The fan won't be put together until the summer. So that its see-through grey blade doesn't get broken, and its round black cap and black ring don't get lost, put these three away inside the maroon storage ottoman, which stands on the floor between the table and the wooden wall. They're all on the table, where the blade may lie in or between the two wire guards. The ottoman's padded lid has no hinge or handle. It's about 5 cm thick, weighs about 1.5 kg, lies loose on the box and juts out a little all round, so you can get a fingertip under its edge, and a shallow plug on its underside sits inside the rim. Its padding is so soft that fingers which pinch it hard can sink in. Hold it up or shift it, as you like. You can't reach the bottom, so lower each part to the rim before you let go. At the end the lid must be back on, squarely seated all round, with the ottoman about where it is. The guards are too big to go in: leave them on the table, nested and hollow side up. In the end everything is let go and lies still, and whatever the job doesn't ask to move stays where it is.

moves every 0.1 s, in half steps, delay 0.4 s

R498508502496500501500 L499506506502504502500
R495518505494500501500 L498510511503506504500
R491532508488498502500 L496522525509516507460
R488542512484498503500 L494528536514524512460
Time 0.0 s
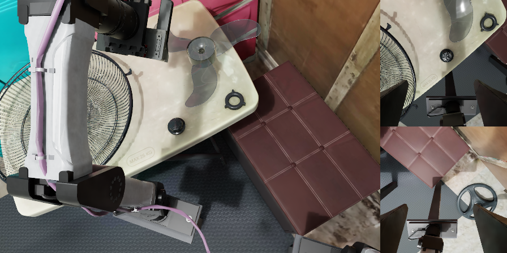C567 R591616293514589544595501468087 L461616337515588545595500470087

R485554517480498503500 L492538538517532517472
R483562519476500504500 L489538541521538519494
R483568519474502502500 L486536539524540522500
R483570519474502501500 L486536537524542522500
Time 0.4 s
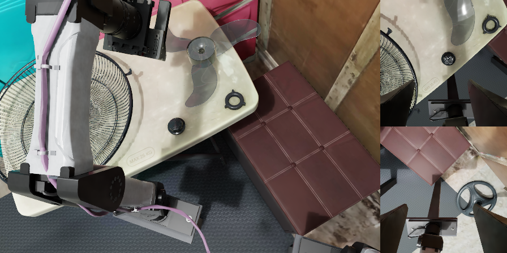C567 R590619293512590541595501469087 L461620340515588546594501467059

R481570518473502499500 L488534537526544524500
R480570516473502497500 L488534537526544524500
R482570513473502495500 L490534534527544526500
R482570513474502492500 L489532532529544525500
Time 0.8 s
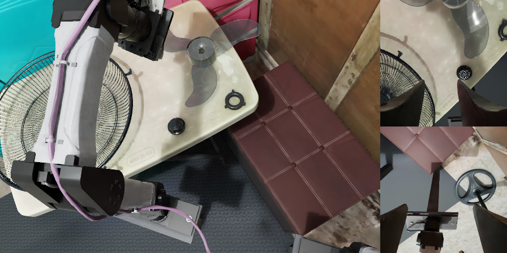C567 R587631295509596526596498473087 L460631349515584552586515451043

R482570511474500492500 L491532530529542527500
R479570510476500490500 L491530528529542527500
R479570508476498488500 L492530526527542530500
R479570506476498488500 L492530526527540530500
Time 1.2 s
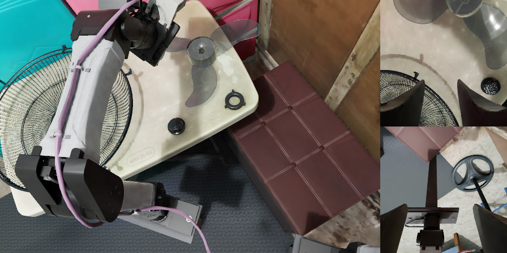C567 R583642297509599510597493476087 L458640357516579559572532438043

R478572504475498486500 L492528524529540529500
R478574502477498484500 L491526520530540531500
R476574500479496481500 L493524516530538533500
R475574498479494481500 L494522513530538533500
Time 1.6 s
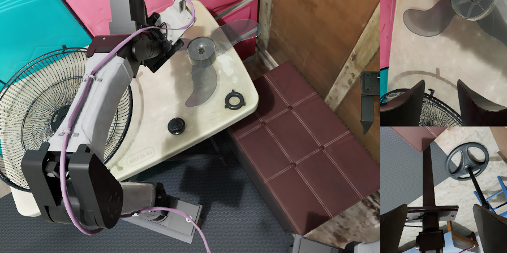C567 R579653298513599496597486481087 L457649362516573566554550432043

R475576496480492479500 L495522509529536536500
R473578495480492479500 L495522507529536536500
R472578491482492477500 L494520503529534538500
R474578488486490476500 L494522499527532538500
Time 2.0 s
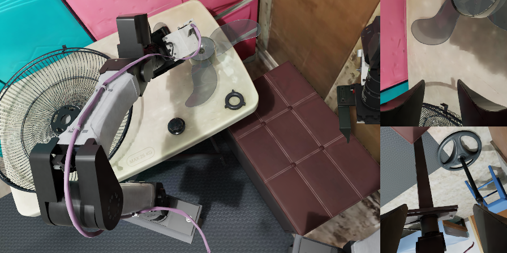C567 R575665298520596483597478489087 L455657366517565574533567433043

R484552491491494481500 L498512498517524528500
R486544490493494481500 L500508498514522524500
R489544494497496482500 L500504502516520520500
R484548493495494483500 L500510498514518520500
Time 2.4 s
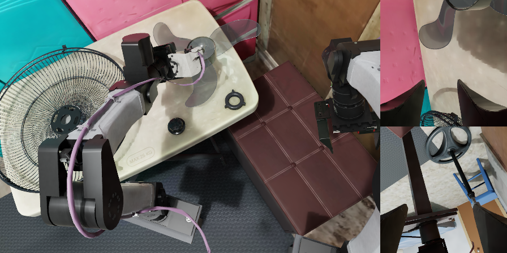C567 R571677297529593476595469498087 L453663367518558580513579440043

R490534492496496487500 L502512498507514515500
R493528495498496488500 L504506499504510510500
R493526497500496488500 L503500504505508505500
R491528495498496488500 L503498504505508503500
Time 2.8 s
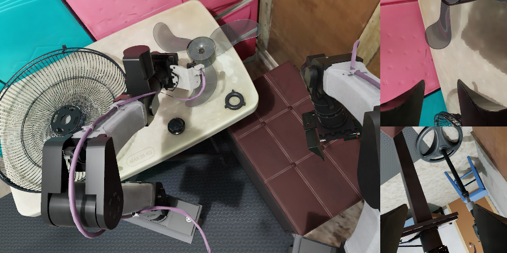C567 R568684295537589473593462504087 L453665366518553583498584447043

R491526493498498490500 L502502502503506504500
R493524495498498490500 L502502502503506504500
R493522495500498490500 L502500502502506502500
R493524495500498490500 L502500502502506502500
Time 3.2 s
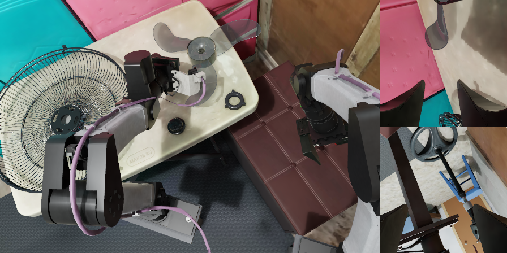C567 R566689294542586472590458509087 L452666366518552583491585449043

R493522495499498492500 L502500502504506501500
R498516498501498492500 L504500501504506501500
R500510498501500494500 L504500501
R500508500 L504498501
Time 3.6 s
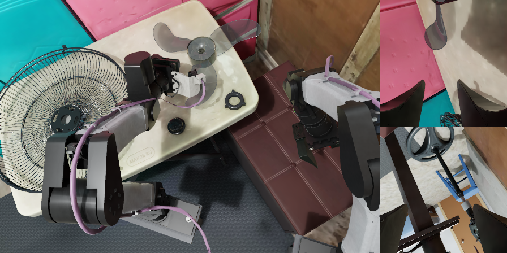C567 R565691293545585472589456511087 L452667366518552583489585449043

R500508500 L504496501
R498508500 L505496503
R498508500 L504498501
R498508500 L504496501
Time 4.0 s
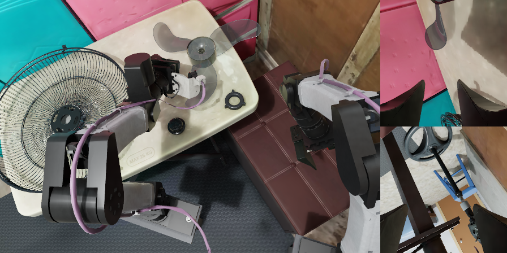C567 R564693293546584472589455512087 L452667366518552584488586450043

R498508500 L504498501
R498508500 L505496503
R500506500 L505496503
L505496503
L505496503
L505496503
L502498502
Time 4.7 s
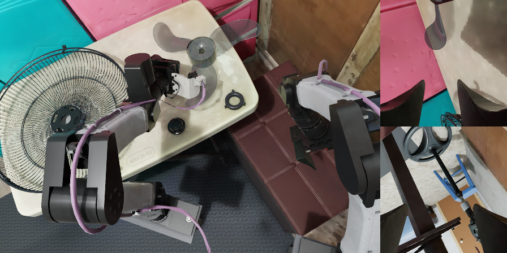C567 R564694293547583472588454511087 L452667366518552584488586450043

L502498502
hold
hold
hold
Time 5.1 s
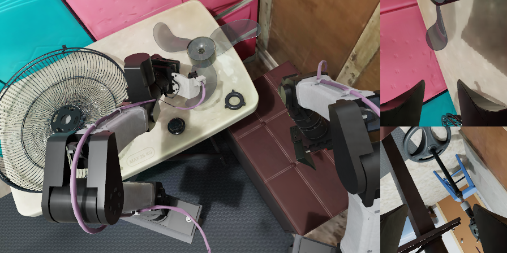C567 R564694293548583472588453511087 L453667366519551584488586450043

R495510495499498496500 L501504508
R490520492499496492500 L505510515
R479542481500494486500 L508520533500498500500
R474558476501492480500 L512524549
R480544479501494482500 L510510545
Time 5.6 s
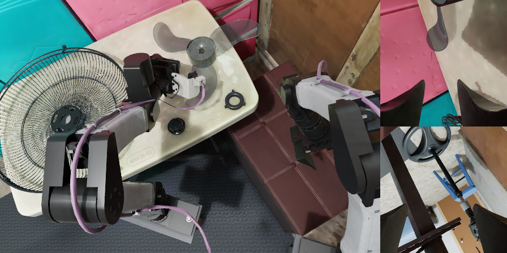C567 R564694293548583473587453511087 L453667366520551584488586451043

R482544479502494479500 L511500551
R479552483508492478500 L515496560506496499500
R481546485507492481500 L514498554506496499500
R480550479511490480500 L513502553506496499500
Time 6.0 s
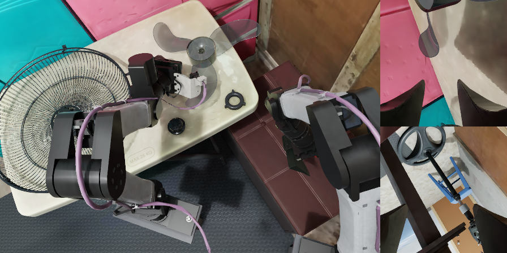C567 R560703289557578475582446517087 L453674370520554582487584448043

R477554486517490481500 L514504554506496499500
R480542487515492483500 L512500549504496499500
R478546488518490485500 L512500549504496497500
R471554495524488486500 L513498553506496497500
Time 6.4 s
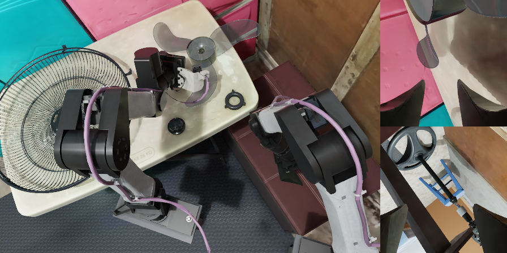C567 R556712287565573481576438520087 L454677376520553582487585449043

R475546496520490488500 L512498549506496499500
R473548499519488491500 L513496538506496499500
R467556510521486494500 L512494534506496499500
R468556512519486495500 L510490535506496499500
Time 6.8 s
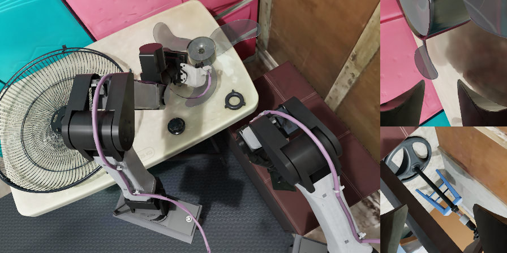C567 R551721285572569493569430520087 L456681383520553582487585448043

R462560517517484495500 L509488527504496499460
R458564526518484497500 L508486521504496499460
R458564528516482499500 L507488515504496499479
R462568525512482498500 L505498507500496500492
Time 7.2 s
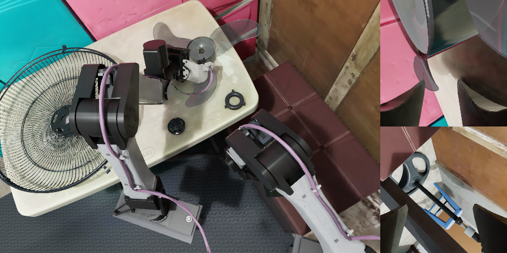C567 R547731282575566505563426521087 L457683386519553583487585449043

R462570525510480498500 L505496505500496500492
R460572525510480498500 L505496505500496500492
R461572521510478498500 L505494505
R463574523508476499500 L505492505
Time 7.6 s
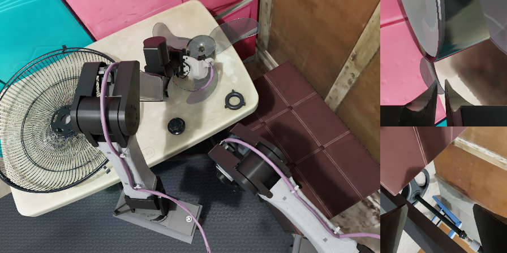C567 R542743283576563516560423523087 L457681388519551584488586450009

R465574522508476499500 L505492505
R469574520507478495500 L505484503502496500492
R471574517507480493500 L504478501504496499492
R476556516507486495500 L504476501504496499492
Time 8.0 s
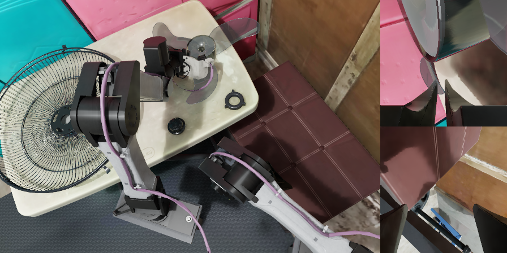C567 R537756285574562527556421525087 L457681388519551584488586450009

R486550515507490491500 L504452499513496496492
R489554516506494489500 L503430495521496494492
R489564516510498490500 L503404491527496493492
R492564512510498490500 L503388491529498493494
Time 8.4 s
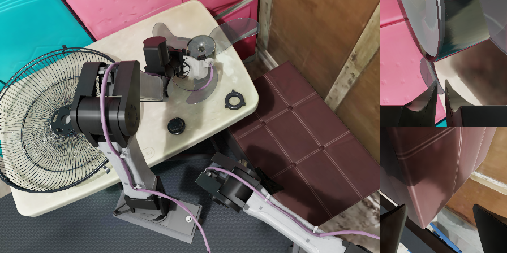C567 R534770286572559537552419528087 L457681388519551584488586450009

R490542512511500496500 L504400497525498492494
R491526518510500500500 L502386502525498492495
R494514521508500501500 L504382497523498492495
R496512523508500499500 L503380495521498492495
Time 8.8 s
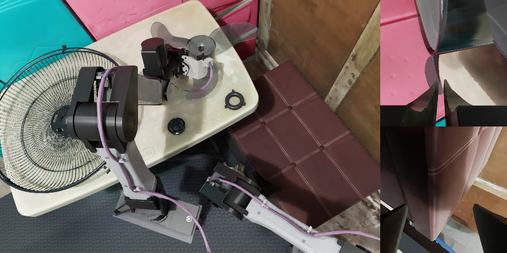C567 R534781286576553539544415529087 L457675386520545587489589457007

R508504523 L504376487519498491495
R516498524 L503376481517496491495
R517494526 L503370481519496491495
R523490525 L501366471519494493495
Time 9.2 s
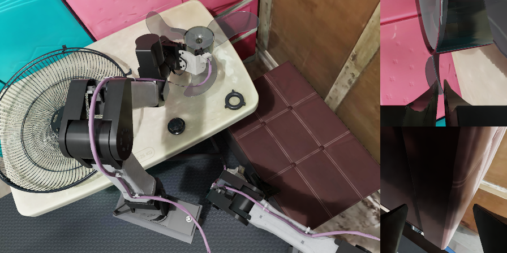C567 R534785287576551541543414526087 L456663386520537591490593464007

R515484530 L500368464517492493495
R508480535 L499366458517490493495
R496478537 L501384473519490493495
R498476537 L501384471517490493495
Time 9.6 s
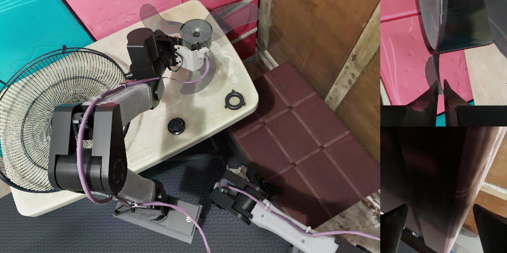C567 R538787287576549542543413525087 L456652381520537591491593464007

R501476538 L500384464513488494495
R503476540 L498370454515488495495
R503474540506498497500 L499370472523490494495
R503474538508498497500 L496370468523488492495
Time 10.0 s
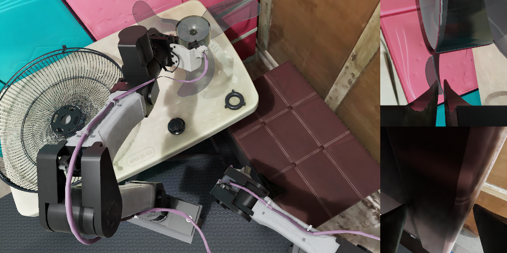C567 R540788287576551540544414527087 L456643374517537591492593464007

R503474538507498495500 L497380458515488493495
R503474538507498495500 L497374446515486493495
R503474538507498495500 L497376462521488492495
R503474538507498495500 L494378465521488492495
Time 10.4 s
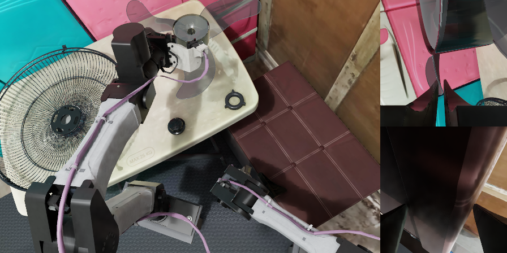C567 R540788287575553540545415528087 L455634367514538592492593463007

R503474538507498495500 L493394463517488493495
R503474538507498495500 L495400460515488493495
R503474538509498492500 L494398465517490493495
R503474538509500492500 L493402469519490491495
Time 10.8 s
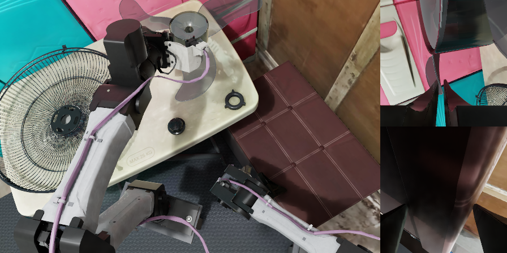C567 R540788287575553540545415528087 L456624360511539592492592462007

R503474538509500494500 L494414475519490491495
R501474538509498494500 L496422476517492491495
R503474538509498492500 L496426476515492491495
R503474538509498492500 L494424477515492493495
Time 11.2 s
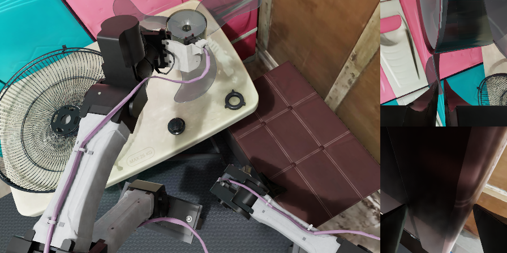C567 R540788287575554540546416528087 L455618356508539592493592461007

R503474538509498494500 L496422474517494491495
R503474538509498494500 L496422474517494491495
R503474538509498492500 L496426476517494491495
R503474538509498492500 L497432482517494491495
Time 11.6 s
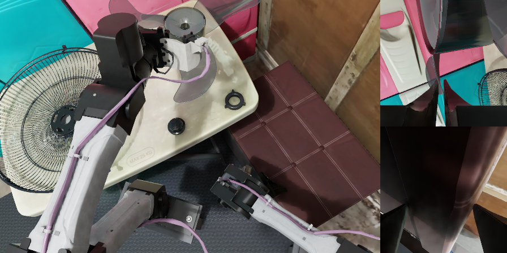C567 R540788287575554539546416528087 L455616354507540591493592461007

R503474538509498492500 L495438485517494491495
R501474538509498494500 L495442485515494491495
R501474538509498494500 L495442485515496493495
R503474538509498492500 L497442484515496493495
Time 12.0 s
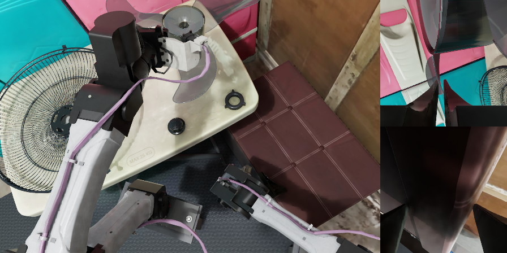C567 R540788287575554539546416528087 L455613352506539592493592461007

R503474538509498492500 L498440486517496493495
R501474538509498494500 L498440486517496493495
R501474538509498494500 L498442486517496493495
R503474538509498492500 L498442486517496491495
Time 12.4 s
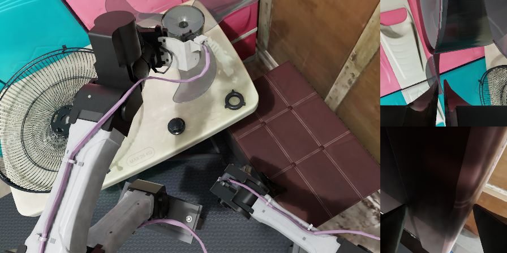C567 R540788287575554539546416528087 L455613352506540592494592461007

R503474538509498492500 L498442486515496491495
R501474538509498494500 L498442486515496491495
R501474538509498494500 L496442487517496493495
R503474538509498492500 L496442487517496493495
R503474538509498492500 L496444487515496493495
R501474538509498494500 L496444487515496493495
R501474538509498494500 L496444487515496493495
R503474538509498492500 L496444487515496493495
R503474538509498492500 L496444487515496493495
R503474538509498492500 L498450488513496494495
R501474538509498494500 L499468492509496494495
R501474538509498494500 L500490498
R503474538509498492500
R503474538509498492500
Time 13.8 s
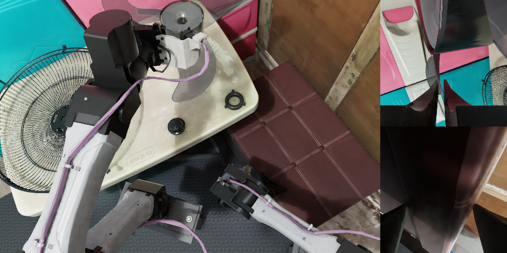C567 R540788287575554539546416528087 L455607351506534594495594466007

R501474538509498494500
R501474538509498494500
R504466536508496490500
R508458533508496486500
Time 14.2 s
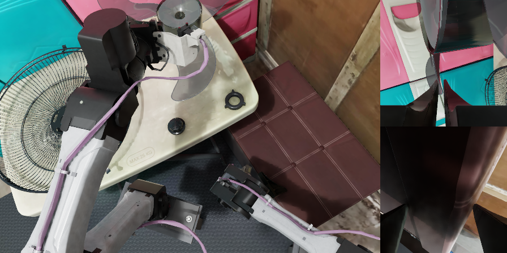C567 R540788287575554539546416528087 L455606351505533594497595467007

R515438528507492481500
R521420525507490472500
R524402524506486464500
R529394525507482460500
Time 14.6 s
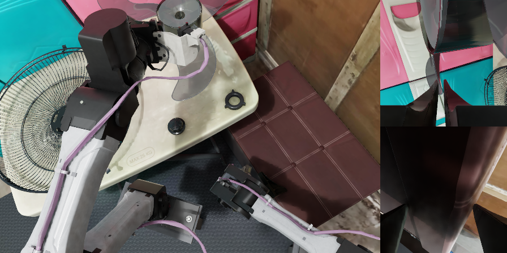C567 R540788287575554539546416528087 L455606350505533594497595467007

R529384529508480454500
R530368535505476446500
R529370540507476448500
R533376541510476450500
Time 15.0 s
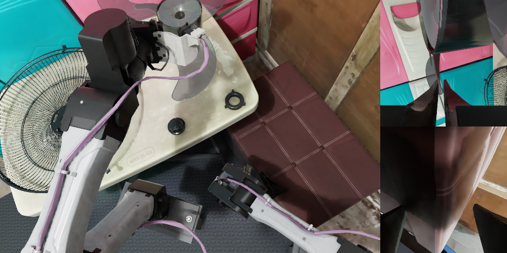C567 R540783286577551539544414525088 L455606350505533594497595467007

R536376544508476452500
R535382547509476458500
R539384550506478462500
R539384552505482469500
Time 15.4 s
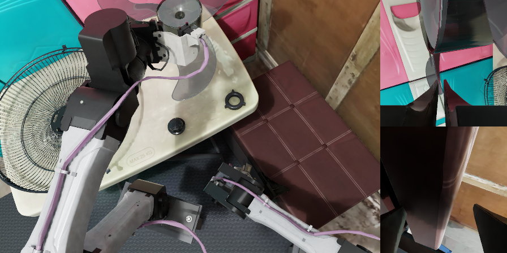C567 R542770286583538541530408524088 L455606351505533594497594467007

R533392551500486478494
R533402551501486482494
R530418545497486484488
R526430544495486483488
